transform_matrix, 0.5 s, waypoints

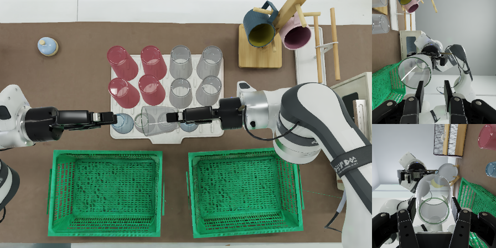R 528 8 299, -7 99 -9, 5 -9 -99, 58. L 524 144 339, 9 -99 -5, 0 -5 100, 32. Camera 453 -16 879, 11 -2 -99, -1 -100 2
right matrix: 0.996 0.048 -0.073 0.528 0.078 -0.091 0.993 0.008 0.041 -0.995 -0.094 0.299; gripper: 0.058
left matrix: 0.996 0.002 0.094 0.524 0.094 -0.048 -0.994 0.144 0.003 0.999 -0.048 0.339; gripper: 0.032

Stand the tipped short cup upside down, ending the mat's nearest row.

right matrix: 0.972 0.185 -0.145 0.538 0.214 -0.443 0.870 -0.030 0.096 -0.877 -0.471 0.301; gripper: 0.018
left matrix: 0.997 0.000 0.083 0.513 0.083 -0.064 -0.995 0.218 0.006 0.998 -0.064 0.334; gripper: 0.036
